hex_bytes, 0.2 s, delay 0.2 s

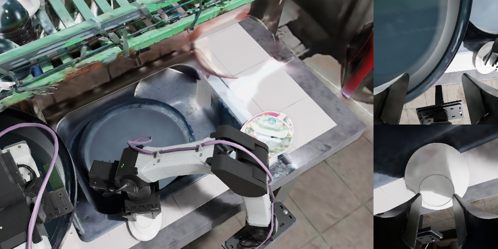R -113 971 333, 0 99 10, 99 -1 11, 44. L -300 751 271, -24 81 54, 91 0 41, 79. Camera 1017, 0 85 53, 100 0 0

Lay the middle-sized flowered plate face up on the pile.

935A398027DC7FF8FA9F1879A4E92570A929A04169
